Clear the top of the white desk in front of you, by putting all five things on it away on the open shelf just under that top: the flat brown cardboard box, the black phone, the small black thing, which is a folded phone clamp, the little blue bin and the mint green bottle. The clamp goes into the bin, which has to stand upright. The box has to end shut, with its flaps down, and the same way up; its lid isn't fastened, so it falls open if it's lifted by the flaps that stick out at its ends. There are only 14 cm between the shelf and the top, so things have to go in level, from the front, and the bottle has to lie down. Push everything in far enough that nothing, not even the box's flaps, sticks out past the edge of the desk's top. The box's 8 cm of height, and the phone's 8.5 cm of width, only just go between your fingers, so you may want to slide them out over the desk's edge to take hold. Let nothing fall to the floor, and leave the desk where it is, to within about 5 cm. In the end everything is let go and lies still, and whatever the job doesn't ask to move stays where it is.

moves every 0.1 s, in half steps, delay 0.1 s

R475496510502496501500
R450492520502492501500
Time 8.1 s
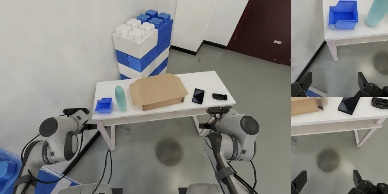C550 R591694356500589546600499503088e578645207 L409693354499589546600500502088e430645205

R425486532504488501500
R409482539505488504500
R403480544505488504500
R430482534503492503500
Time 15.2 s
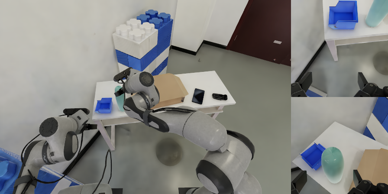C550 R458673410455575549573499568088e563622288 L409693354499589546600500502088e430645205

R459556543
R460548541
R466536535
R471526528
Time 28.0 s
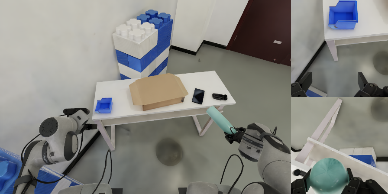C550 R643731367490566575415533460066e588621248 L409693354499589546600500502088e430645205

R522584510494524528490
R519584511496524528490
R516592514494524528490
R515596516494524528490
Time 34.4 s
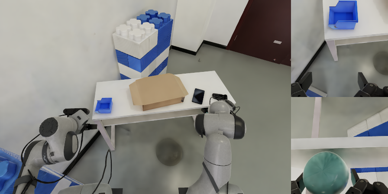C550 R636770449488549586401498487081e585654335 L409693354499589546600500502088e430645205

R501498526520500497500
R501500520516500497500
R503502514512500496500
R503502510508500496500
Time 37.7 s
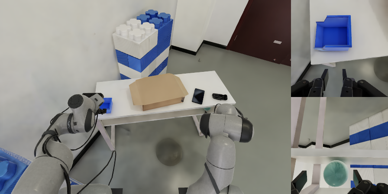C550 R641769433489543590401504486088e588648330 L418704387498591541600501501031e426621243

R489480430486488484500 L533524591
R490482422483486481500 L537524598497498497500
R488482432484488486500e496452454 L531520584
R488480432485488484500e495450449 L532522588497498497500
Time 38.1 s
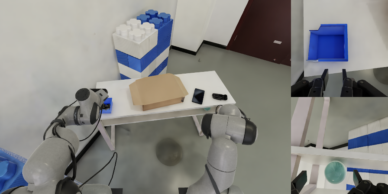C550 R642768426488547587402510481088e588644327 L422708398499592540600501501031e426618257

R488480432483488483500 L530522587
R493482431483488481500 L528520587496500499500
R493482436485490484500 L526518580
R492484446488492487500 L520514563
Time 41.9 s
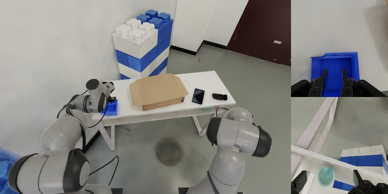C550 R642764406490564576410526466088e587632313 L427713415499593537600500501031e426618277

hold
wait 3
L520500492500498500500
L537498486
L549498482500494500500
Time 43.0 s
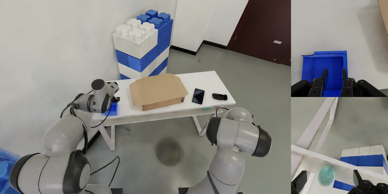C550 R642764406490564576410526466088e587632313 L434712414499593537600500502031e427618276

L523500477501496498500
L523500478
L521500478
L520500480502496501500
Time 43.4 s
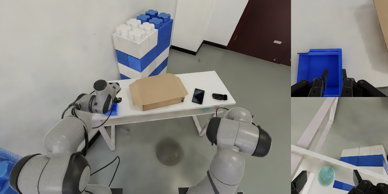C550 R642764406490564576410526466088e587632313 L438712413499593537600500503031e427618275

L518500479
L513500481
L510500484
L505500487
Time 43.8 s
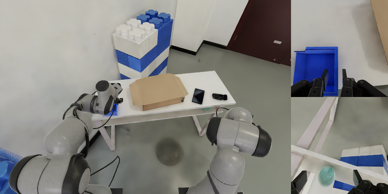C550 R642764406490564576410526466088e587632313 L440712412498593537600500504031e428618274

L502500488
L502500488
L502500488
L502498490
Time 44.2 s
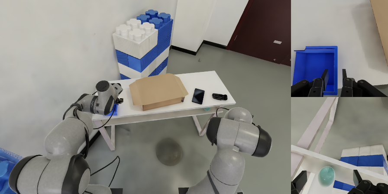C550 R642764406490564576410526466088e587632313 L440712411498593537600500504031e428618274

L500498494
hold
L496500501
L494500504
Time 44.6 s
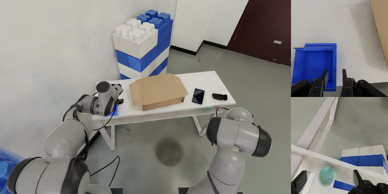C550 R642763406490564576410526466088e587632313 L441712410498593537600500505031e428618272

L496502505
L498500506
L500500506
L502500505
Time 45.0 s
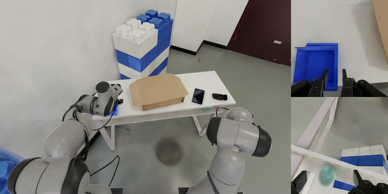C550 R642763406490564576410526466088e587632313 L440712410498593537600500505031e428618272

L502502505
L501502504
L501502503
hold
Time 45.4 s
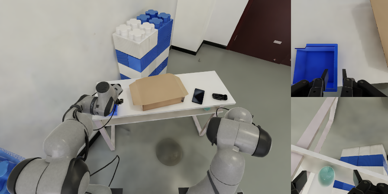C550 R642763406490564576410526466088e587632313 L440712410498593538600500505031e428618272

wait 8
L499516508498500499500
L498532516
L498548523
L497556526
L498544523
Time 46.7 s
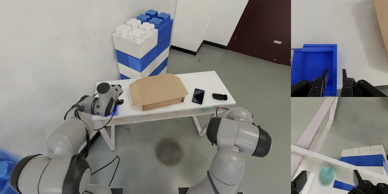C550 R642764406490564576410526466088e587632313 L440715411498593538600500505031e428618274

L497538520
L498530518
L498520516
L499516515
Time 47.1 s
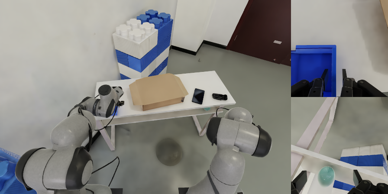C550 R642764406490564576410526466088e587632313 L440723414499593537600500504031e428619280

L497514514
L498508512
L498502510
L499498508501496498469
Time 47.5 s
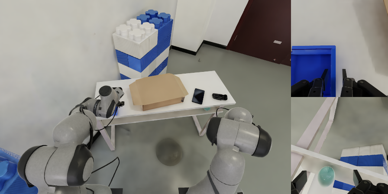C550 R642764406490564576410526466088e587632313 L440725415499593537600500503031e428619282

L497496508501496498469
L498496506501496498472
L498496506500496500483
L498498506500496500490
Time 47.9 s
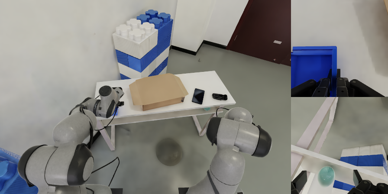C550 R642764406490564576410526466088e587632313 L440725415499593537600500504010e428619283

L501498504500498500490
L499498502500498500490
hold
hold
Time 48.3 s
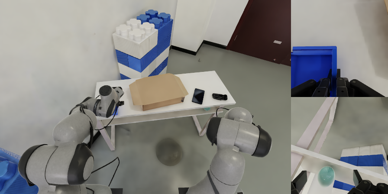C550 R642764406490564576410526466088e587632313 L440725416498593537600499506010e428620283

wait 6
L501486498
L501472498
L499472497
L499478496
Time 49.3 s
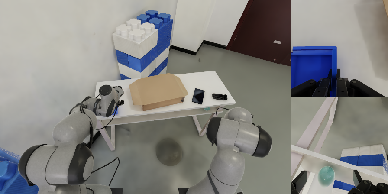C550 R642763406490564576410526466088e587632313 L440724416498593538600500506010e428620283

L501486492
L500492489
L500494489
L500494489
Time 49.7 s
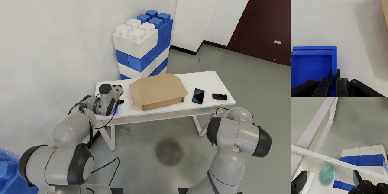C550 R642763406490564576410526466088e587632313 L440722417498592538600500506010e428619283

L502494490
L501494492
L502498494
L502500494
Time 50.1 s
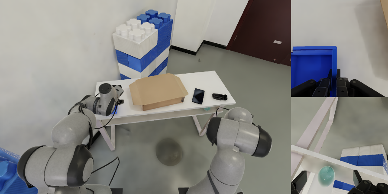C550 R642763406490564576410526466088e587632313 L440721416498593537600500506010e428619282

L503504497
L503504497
L503504497
L503502497
hold
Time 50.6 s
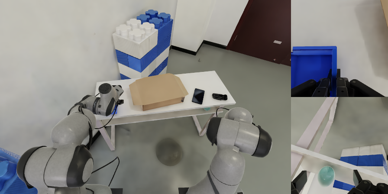C550 R642763406490564576410526466088e587632313 L440722416498593537600500506010e428619282

hold
hold
hold
hold
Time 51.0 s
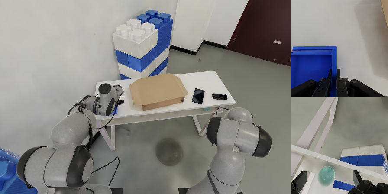C550 R642763406490564576410526466088e587632313 L440722415498593537600500506010e428619281

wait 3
L497500508500490500490
L497500514500482500490
L494498523500466500490
L490496533499454502490
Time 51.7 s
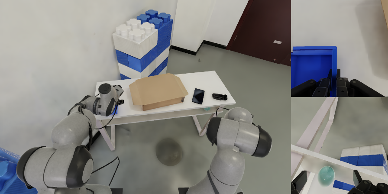C550 R642763406490564576410526466088e587632313 L440721415498593537600499510010e428619281

L489496543499446502490
L489498549499444504490
L487504555499442504490
L484506556499440504490
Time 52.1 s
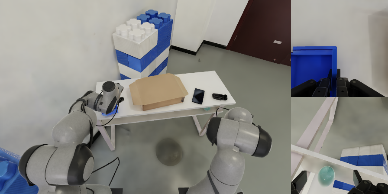C550 R642763406490564576410526466088e587632313 L439720418489593536595498533010e428620284

L482508555499440504490
L480508556499440504490
L476506555501440504490
L474506554501440504490
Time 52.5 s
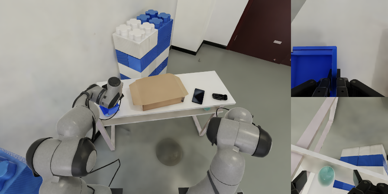C550 R642763406490564576410526466088e587632313 L437720422481593530582498557010e428621290

L470506553501440504490
L468506552500440506490
L465506551500440506490
L465506549502440507490
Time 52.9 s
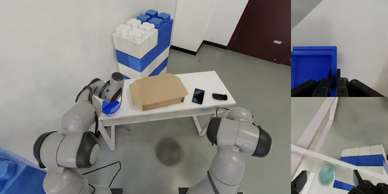C550 R642763406490564576410526466088e587632313 L434720425474594523563499577010e429624297

L463506548502440507490
L462506546501440509490
L461506543501440509490
L460506541501438509490
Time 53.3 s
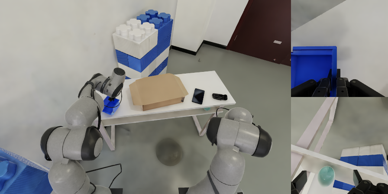C550 R642763406490564576410526466088e587632313 L431720428469594514540499592010e430627304

L460510539501438509490
L461512537500438506490
L462514533500438506490
L465516532501440504490
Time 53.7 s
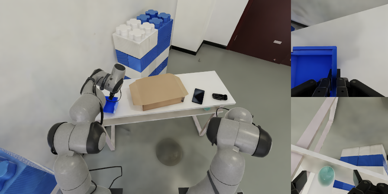C550 R642763406490564576410526466088e587632313 L426720430465593504513500599010e431631311

L473516528501454504490
L478518526501462504490
L481520523501464504490
L482518519501468504490
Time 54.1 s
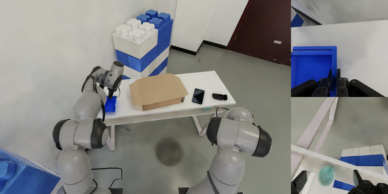C550 R642763406490564576410526466088e587632313 L422721431464593497493500600010e431635316

L485520518501476504490
L488524517501482504490
L491524514501486504490
L491520512501490504490
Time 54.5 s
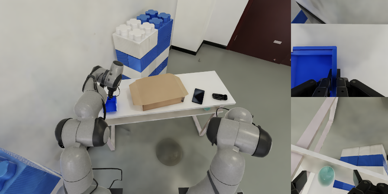C550 R642763406490564576410526466088e587632313 L421723432465593494485500599010e431638319

L491514512501490504490
L491510514501492504490
L489510513501492504490
L489510513501492504490
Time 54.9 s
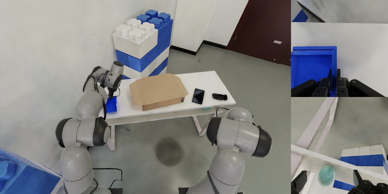C550 R642763406490564576410526466088e587632313 L422724432465593494484500599010e431638320

L490510511499492504490
L493508508499494504490
L496504505
hold
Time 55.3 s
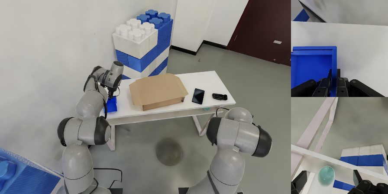C550 R642763406490564576410526466088e587632313 L421725433464593492480501598010e432640321

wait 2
L496498499
L496498499
L496498499
L496498499
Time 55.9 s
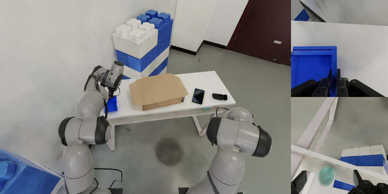C550 R642763406490564576410526466088e587632313 L421725434464593492480501598010e432641322

hold
hold
hold
hold
R500486500496494494489 L501500498500502500521
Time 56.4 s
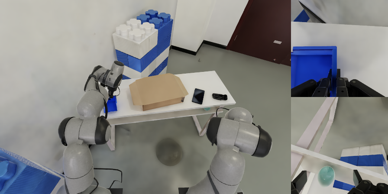C550 R642763406490564576410526466088e587632313 L420725434463593492480500598010e432641322

R498472499491488488489 L501500498500502500521
R498448499484478479492 L503500499500502500520
R497426501479470471500 L503500499501500498511
R499410504476468468500 L504500499
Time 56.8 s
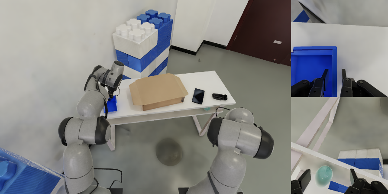C550 R642761405488568572414530458077e587630310 L420725434463593492480500598030e432641322

R500404506476468468500 L504500499
R498404506476468468500 L512480502
R499408502476468468500 L520460503
R499412502476470468500 L526440505
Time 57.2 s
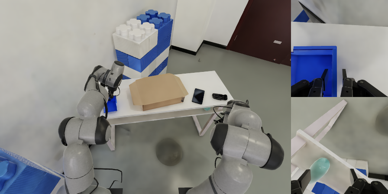C550 R642748405488579561430537439077e586625301 L421725434463593492480500598031e432641322

R499414502476470468500 L530428505
R499420508474472467500 L531426503501502498500
R499424515474474467500 L530426500
R497436525477480468500 L513432477499514497513
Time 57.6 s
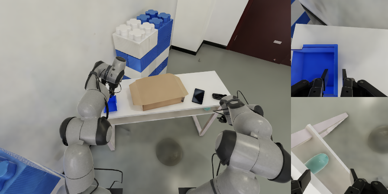C550 R642736405493588548450538422077e586622292 L424715435462592493480499598031e433640321

R497446531478486473500 L495436456497524497513
R497458533477488475500 L479438435497530497510
R500466536477492477500 L471438417497534497500
R504470542475494476500 L465440409499536496500
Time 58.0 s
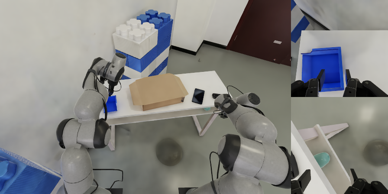C550 R641728408501592539463537414077e586621288 L425706431462592495489500599044e433635316

R507474545475496474500 L463444408501538496500
R511484540478498477500 L472462426501532496500
R511490546479500475500 L474466425501532496500
R513492552476502472500 L473466427503534497500
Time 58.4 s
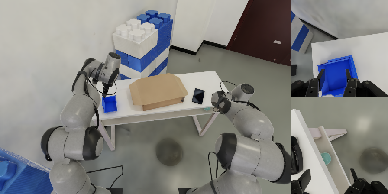C550 R640724411507594532470533410077e585621290 L420697421462592499501502600044e430627303

R512490560475502470500 L472460424503538497500
R512490555478504473500 L476466436503530497500
R512490562478504473500 L475462434503532497500
R513492564477504470500 L474460431504534495500
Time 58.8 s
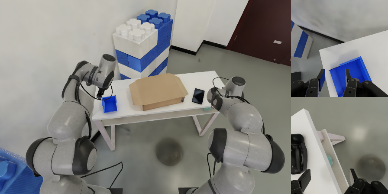C550 R639722418517596523475527407077e581624298 L416690410463593504517503599044e428621288

R515490571474504465500 L472456426504538495500
R514490562479506469500 L477464441506530496500
R510490565478506467500e459552589 L476462436506530496500
R510490567478506467500 L477460434504532495500
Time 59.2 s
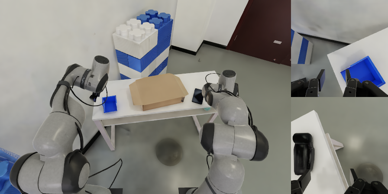C550 R640721424527595515478521405077e577628307 L412684401464593508530503595044e426618275

R509486574477504464500 L477456428504536495500
R508490567481504470500 L483464443505530493500
R509492569479504469500 L481462440505532493500
R510492572478504467500 L482460438505534493500
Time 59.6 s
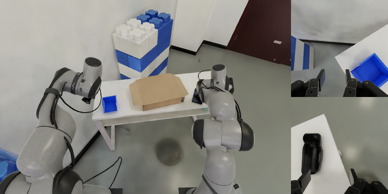C550 R639720431537593506480514403077e573634316 L408677391465593513543504590044e424618263

R510488578477504464500 L482456432505536493500
R506490570482504468500 L488466445505530491500
R503492573482504468500 L490464439505530491500
R502492575481504465500 L490462435503534491500
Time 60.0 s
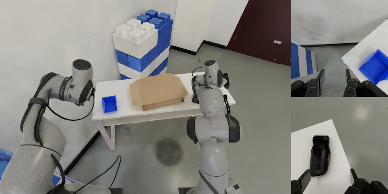C550 R640719438547588497481507402077e570643326 L403670382467593518555504584044e422619251

R502488582479502463500 L490456428503536492500
R501492573482502468500 L494464440501530492500
R499498557488500474500 L496462435501530492500
R500502542494500481500 L497460433501534492500
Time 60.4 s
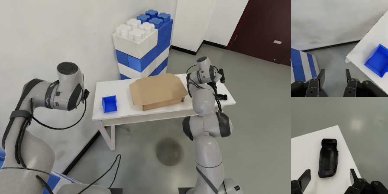C550 R640717444555583490480501402077e569653335 L399664374470593522564503576044e421621241

R498500529497500486500 L495456430501536492500
R496494522498500489500 L500464442502532490500
R494492517499500491500 L503466446502528490500
R489494519501498492500 L506472455501526492500
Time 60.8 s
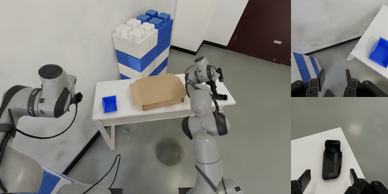C550 R641718447559579487480499402077e570659339 L395657364474593526575503566044e418626232

R488494517502498494500 L507476462501524492500
R490494511 L509480469501522492500
R494496506 L511482474501520492500
R497496501 L512486479501518492500
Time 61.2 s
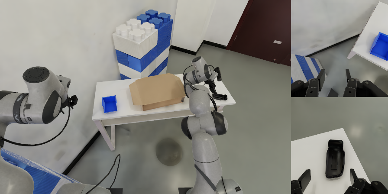C550 R640718449562578488481500402077e570662340 L393653358477593528580502560044e416628226

L514486484501516492500
L514486486500514494500
R501500496 L516486486500514494500
R501500496 L516486486500514494500
